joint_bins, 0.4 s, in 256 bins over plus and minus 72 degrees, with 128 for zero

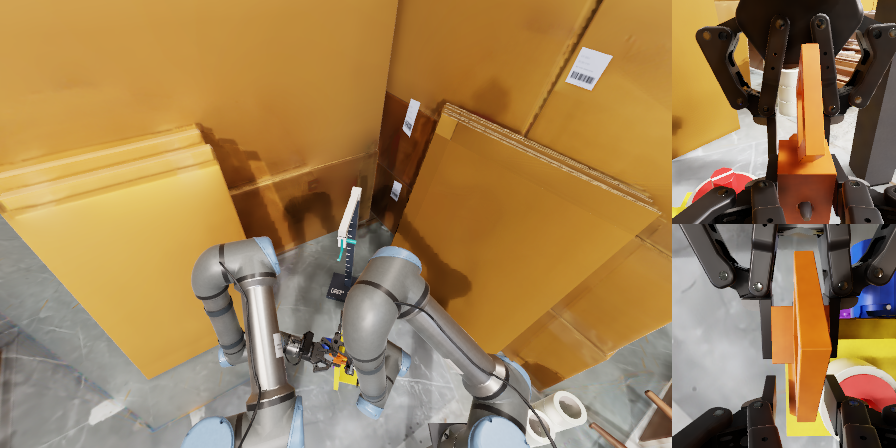R joints -31 -146 -136 21 94 -20, 315 -17 386, 3 17 -98, 98 -20 0, 35. L joints -75 -159 -125 -45 30 152, 322 22 388, -20 -95 -26, -98 20 0, 33. Camera -73 52 1576, 70 -1 -72, 0 -100 2

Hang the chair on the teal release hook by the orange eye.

128 130 126 128 128 128 107 128 128 128 128 128 128 1
